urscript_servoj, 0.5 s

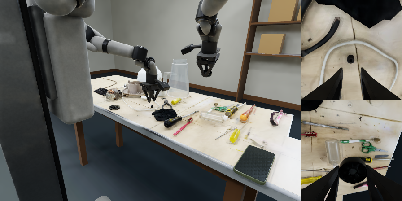R joints -53 65 -59 -115 -10 25 -55, 479 -207 205, 29 12 -95, 94 17 30, 41. L joints -37 27 -69 -102 -34 57 -71, 402 39 42, -1 1 -100, -99 12 1, 27. Camera -205 -538 337, 68 65 -34, 69 -72 0
servoj([-0.9210, 1.1352, -1.0252, -2.0047, -0.1668, 0.4436, -0.9550]) # right
rq_move(139) # right
servoj([-0.6498, 0.4730, -1.1976, -1.7847, -0.5976, 0.9923, -1.2468]) # left
rq_move(178) # left

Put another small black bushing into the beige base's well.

rq_move(169) # right
servoj([-0.6220, 0.4536, -1.1867, -1.7439, -0.6044, 0.9575, -1.2248]) # left
rq_move(176) # left
